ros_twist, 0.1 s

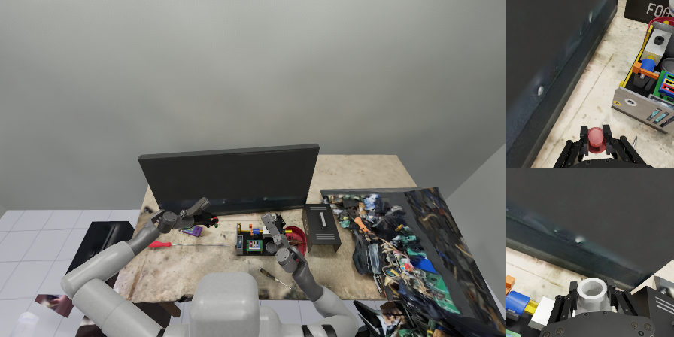R 493 -158 213, 93 9 -34, 26 -85 47, 36. L 525 129 164, 43 -69 -58, -85 -53 0, 19. Camera -82 -40 1149, 70 -2 -72, -2 -100 1

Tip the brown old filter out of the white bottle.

right_twist: {linear: {x: 0.030, y: -0.005, z: 0.003}, angular: {x: -0.43, y: 0.29, z: 0.55}}
right_gripper: {position: 0.000}
left_twist: {linear: {x: 0.000, y: 0.000, z: 0.000}, angular: {x: 0.00, y: 0.00, z: 0.00}}
left_gripper: {position: 0.000}
